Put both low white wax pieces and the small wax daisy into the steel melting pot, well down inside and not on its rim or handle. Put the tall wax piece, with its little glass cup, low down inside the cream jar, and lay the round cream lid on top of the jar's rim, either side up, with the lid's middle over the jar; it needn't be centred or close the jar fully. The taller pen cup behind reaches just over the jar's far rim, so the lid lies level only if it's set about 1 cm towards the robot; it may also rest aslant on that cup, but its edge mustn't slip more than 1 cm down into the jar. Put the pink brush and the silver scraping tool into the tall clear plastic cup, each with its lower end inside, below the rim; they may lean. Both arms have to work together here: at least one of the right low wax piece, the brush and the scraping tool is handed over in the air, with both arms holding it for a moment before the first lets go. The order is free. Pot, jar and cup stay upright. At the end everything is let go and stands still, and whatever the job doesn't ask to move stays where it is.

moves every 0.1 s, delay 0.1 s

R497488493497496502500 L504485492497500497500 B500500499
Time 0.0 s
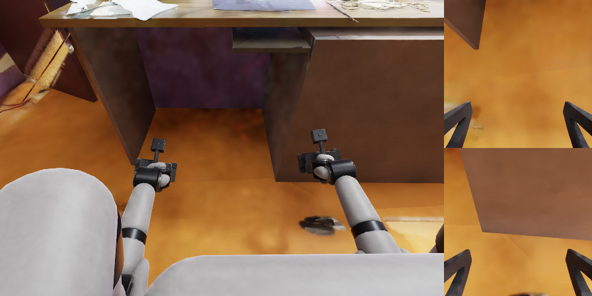C546 R584654386511564576598481501089e575603266 L439659380483568571597523502089e453604264

R495475487494491504500 L511470485494500493500
R496467485494488504500 L511461482492499492500
R498471482493489503500 L508463481492499492500
R500469483494490503500 L511463482492500492500
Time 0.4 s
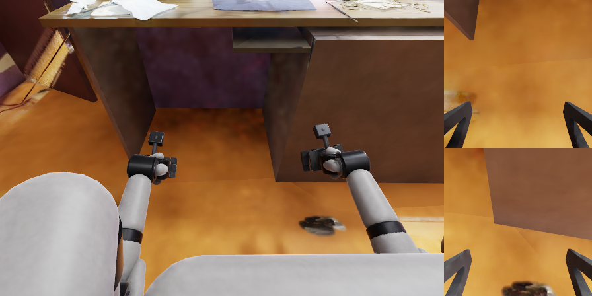C546 R581644380498571571598487516089e582601263 L443646373488576564599513502089e452604262

R501469483494490503500 L511464482492500492500
R501470483494490503500 L510462485493500493500
R500469484494491502500 L510458489496500494500
R501470487496492501500 L510461495498501495500
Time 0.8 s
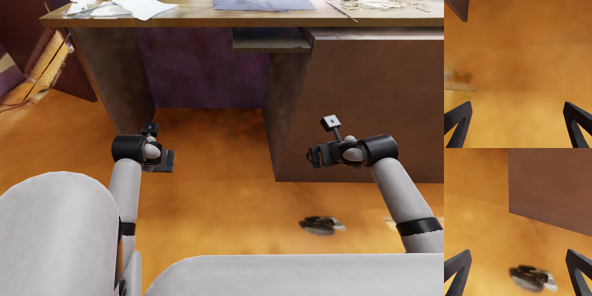C546 R580633372486577562596495529089e591597261 L445632365494584554600506502089e452603263

R501472488497492501500 L508467497498501496500
R502472490498493500500 L505470498499500497500
R502473490497493500500 L500469499499500499500
R501471490497494500500 L497469498
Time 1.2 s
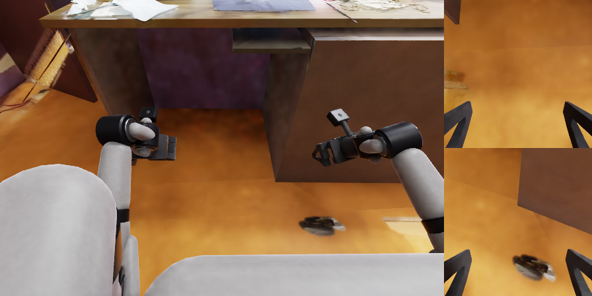C546 R580626368479579557592498538089e598590260 L449621364499584554600500501089e451599267

R502467491498494500500 L498467498
R501466491499494500500 L498464500
R502469489498494500500 L498465500
R502470490499494499500 L498465500
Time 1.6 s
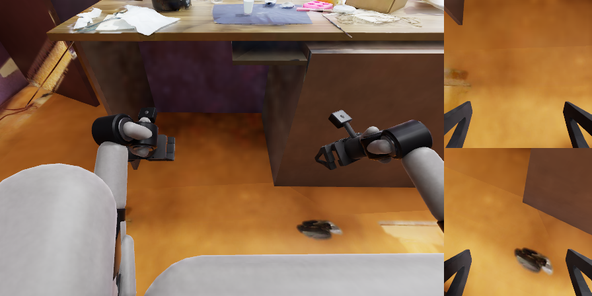C545 R580623367475581553590499545089e601585261 L448619366500585553600499501089e448597269

R502469491499494499500 L498463500
R502468491499494499500 L499462500
R502468491500495499500 L499463500501500501500
R501477495501497499500 L499474499499499501500
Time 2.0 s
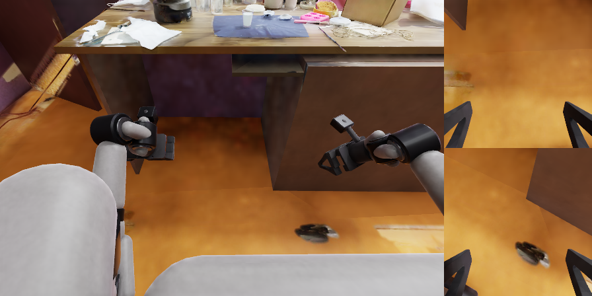C546 R582626362474582550587498550089e605585257 L449620366500584554600499500089e448600269

R500478493500496500500e507462494 L499474499
R501475492499495500500e510459494 L500471499
R504472490498495498500 L501467499
R504471491499495499500 L501466499
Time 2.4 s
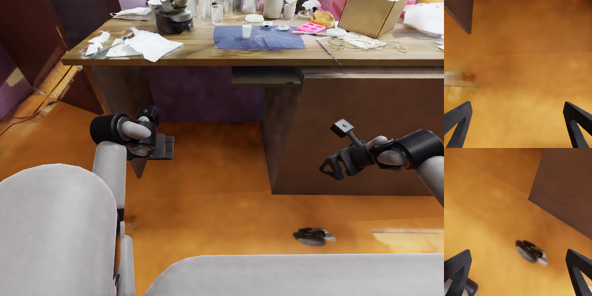C545 R580625360471583548584498554089e606579255 L446616366499584554600500501089e447596269

R504469490499495499500 L501465499
R502468490499494499500 L501464499
R500468490499494499500 L500465500500501500500
R500478495500496500500 L500475499498499500500
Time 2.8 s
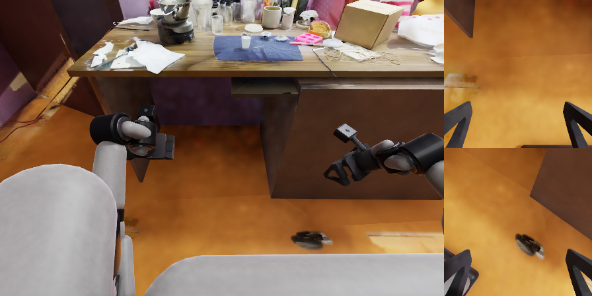C545 R585630355470584544580497560089e611581251 L449620364500584555600500501089e450600267

R499478494500496500500 L499475499
R501476491499495499500 L500471499
R503473489498495499500 L502467499
R504468492499495499500 L501466499
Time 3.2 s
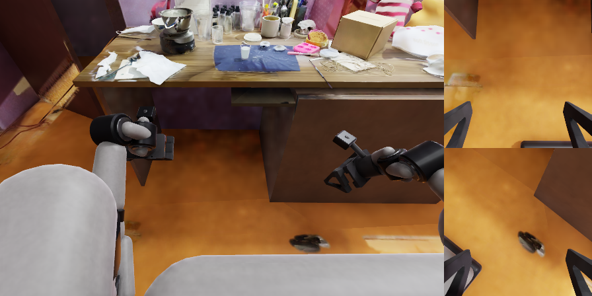C546 R586633353468585542578499562089e613578249 L450620366499584554600500501089e450600269

R502467492500494499500e509456495 L501466499
R501469490500494499500e509455495 L501465499500501500500
R500479493499496499500 L501475499498499500500
R500478494499496499500 L500475499
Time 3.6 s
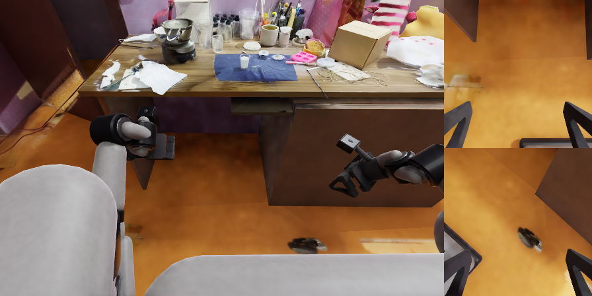C546 R587633350467586540574498567089e615575247 L450619366500584555600500500089e450599269

R501475492499495499500 L500472498
R505470492500495498500 L502467499
R504469492500495498500 L501466499
R502470490499494499500 L501465499
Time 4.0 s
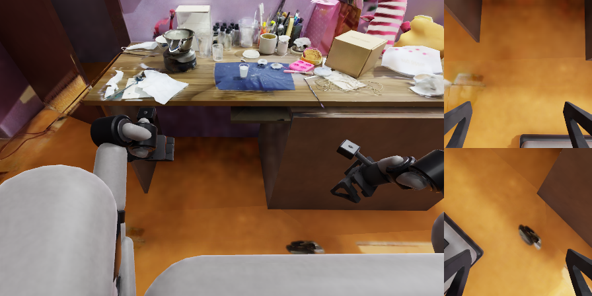C546 R588639346466587537571498570089e616576245 L449623365499584554600500501089e450603268

R501470490499493499500 L502464499
R501469490499494499500 L501465499501501500500
R499479493499496499500 L501475499498500500500
R499479494499496499500 L500475499
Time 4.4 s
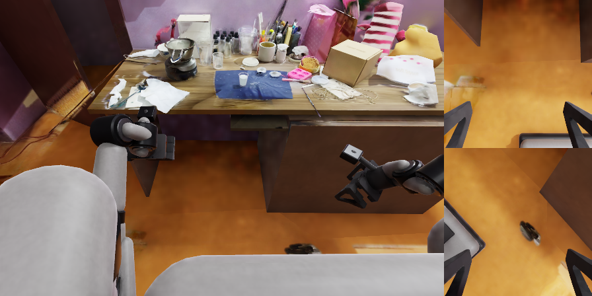C545 R591631347465587534566498575089e619565247 L453613369500584555600500500089e452594272

R501475492499495499500 L500472499
R505469492500495498500 L501467499
R504469491499494498500 L501465499
R502472489498494499500e504461496 L501465499
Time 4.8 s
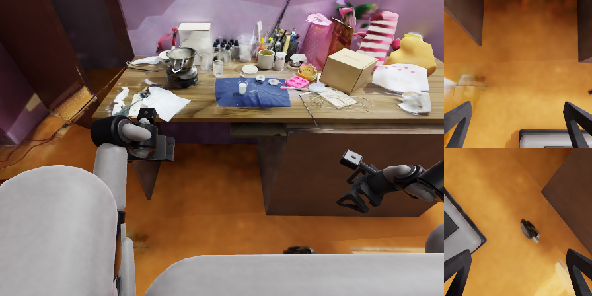C545 R586641339464588530562498579089e615572241 L446622363500584554600500501089e447601266

R502470490499494499500 L501465499501501500500
R501479494499496499500 L500476499498499501500
R499481493499496500500 L500476499
R501476491499495499500 L500472499
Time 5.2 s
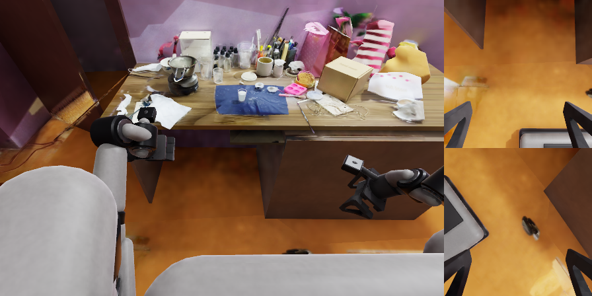C546 R589643334462589526557500582089e618569238 L449621362498584554600501502089e450600265

R505468494500495498500 L503467499
R503469491499494498500 L502466499
R502471489498494499500 L502465499
R502471489498494499500 L502464499
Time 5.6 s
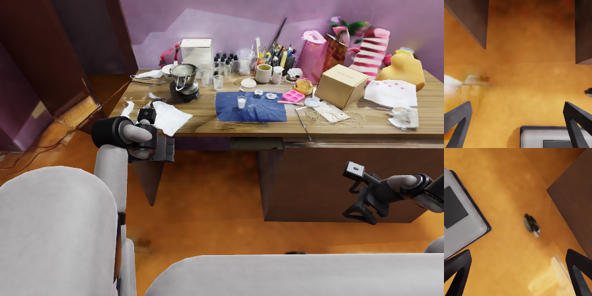C546 R592641333463590524553499585089e619567238 L450619363499584554600501502089e451599266

R501470490499494499500 L502465499501501500500
R501479494500496499500 L502475499498500500500
R500481493499496499500 L500476498
R501485496499497499500 L500484499
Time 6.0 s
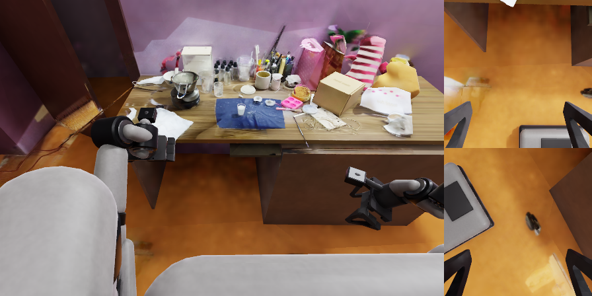C544 R588647330462590520548500588089e615570237 L446622363499584554600500502089e447602266

R502487501 L501489500
R501494502 L501497500
R501498501
R500498501
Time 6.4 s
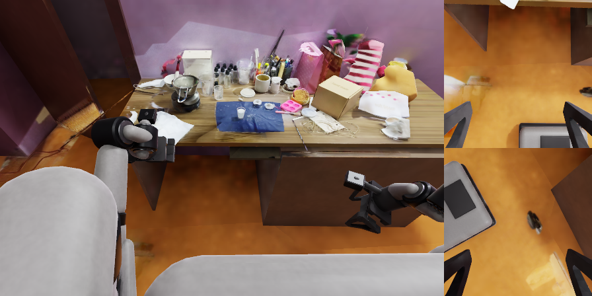C546 R593650328463591520547500588089e619572235 L450625362499584554600500502089e451604265

hold
hold
B505500500
B510501500
B514501500
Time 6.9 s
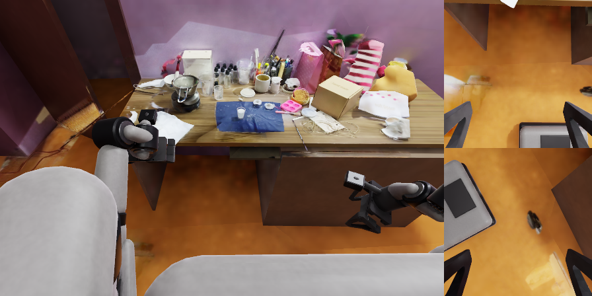C546 R592650329463591520547500588089e619572236 L450625362499585553600500501089e451604266

B518501501
B518502501
B519502501
B519503501
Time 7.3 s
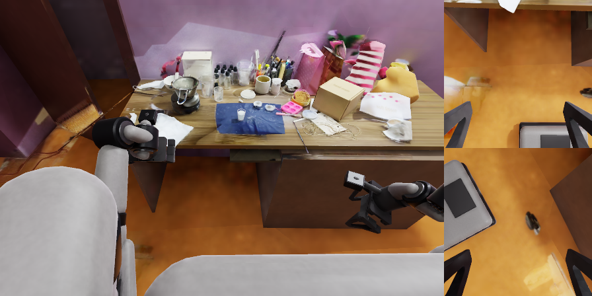C546 R593650328463591520547500588089e619572235 L451626363499585553600500501089e451604266

B519503500
B519503501
B519502501
B519502501
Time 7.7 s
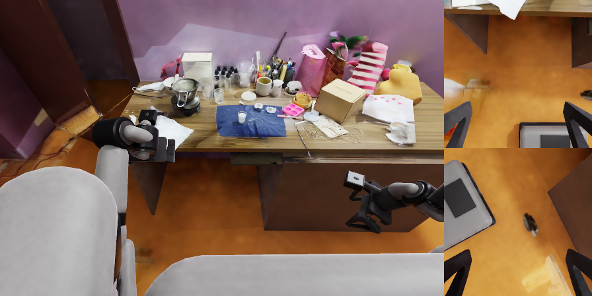C545 R592647330463591520546500589089e619569238 L450622364499585553600500502089e451601267

B519502501
B519503501
B519503501
B519503501
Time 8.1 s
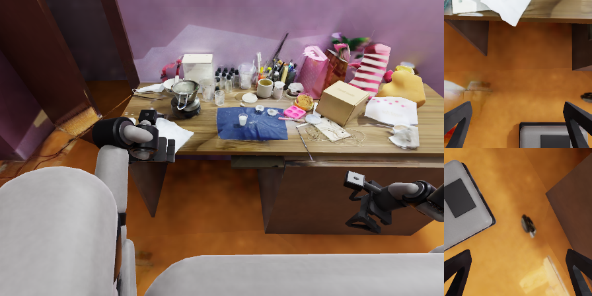C546 R590649329463591520546500589089e618571237 L448624362499585553600500502089e449603265

B519502501
B519502501
B518502501
B518503501
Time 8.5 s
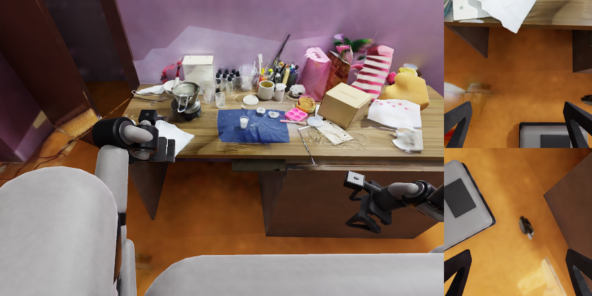C545 R593647329463591520546500589089e620569237 L450622363499585553600500502089e451601266

B518503501
B519503501
B519503501
B519502501
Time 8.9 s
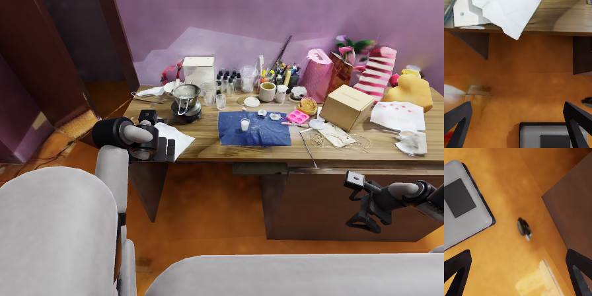C545 R591643335463591520547500588089e618565242 L449619369499585553600500501089e449598272

B519502501
B519502501
B519503501
B519503501
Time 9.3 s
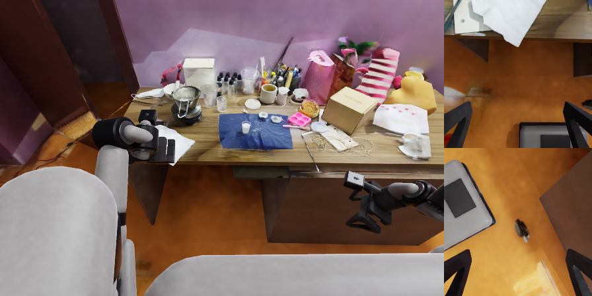C546 R590649329463591520547500588089e616571237 L448624364499585553600500500089e448603268

B519503501
B519503501
B519502501
B519502501
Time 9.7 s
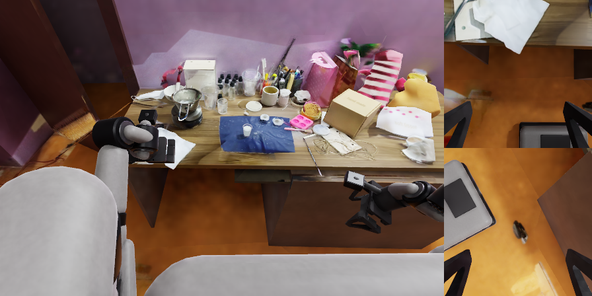C546 R591647331463591520547500588089e617569238 L449622365499585553600500501089e449601268

B519502501
B519502501
B519503501
B519503501
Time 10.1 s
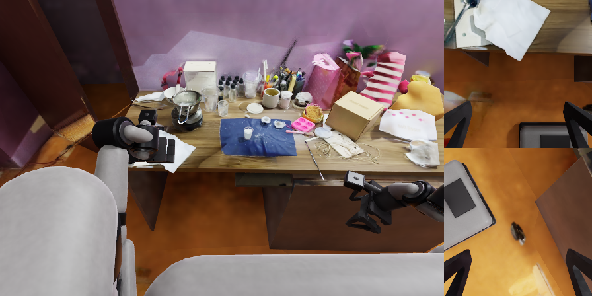C545 R590647332463591520546500589089e618569240 L448623365499585553600500502089e449601268

B518503501
B518503501
B518502501
B519502501
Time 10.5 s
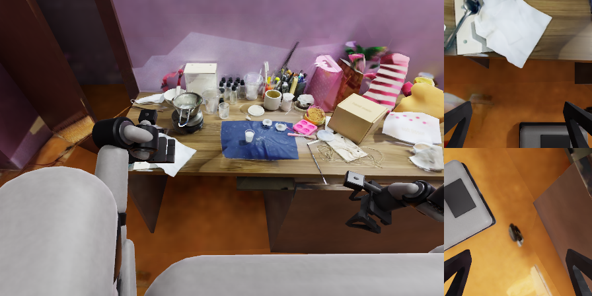C546 R596653327463591520547500588089e623575235 L454628361499585553600500501089e454607265

B519502501
B519503501
B519503501
B519503501
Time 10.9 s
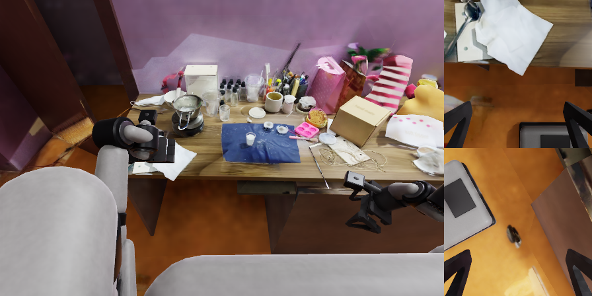C545 R591648331463591520547500588089e618570239 L449624366499585553600500501089e450603269

B519503501
B519502501
B519502501
B519502501
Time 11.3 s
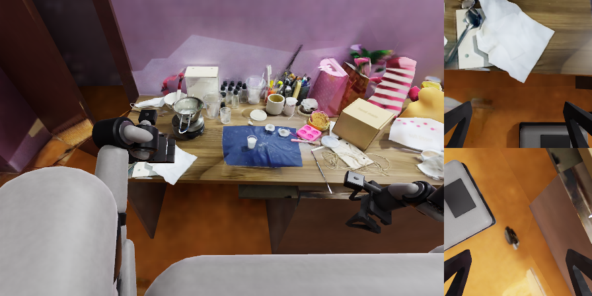C546 R594647329463591520546500589089e621570236 L452623362499585553600500502089e453602265

B519503501
B519503501
B519503501
B519503501
